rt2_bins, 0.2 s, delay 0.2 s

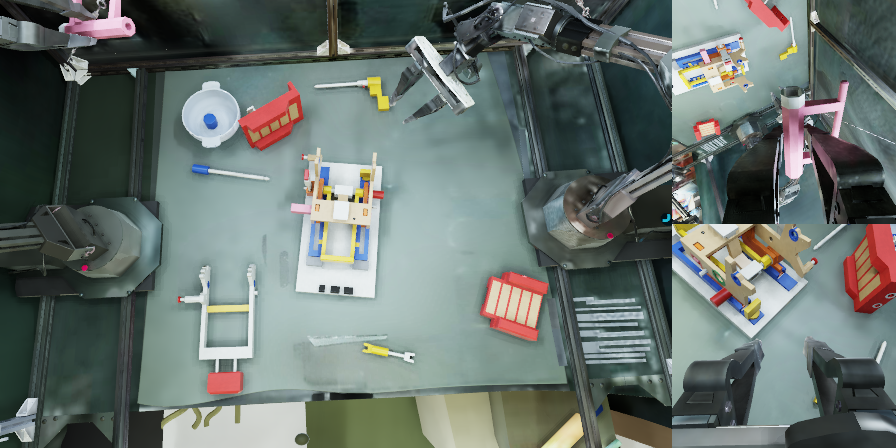R 197 -118 147, -25 61 -75, 84 52 16, 33. L 128 272 481, 28 -51 -81, 91 -12 39, 17. Camera -204 20 861, 26 -1 -97, -6 -100 -1

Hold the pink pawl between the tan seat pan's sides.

0 130 130 130 129 143 114 119 136 116 118 137 124 111 255
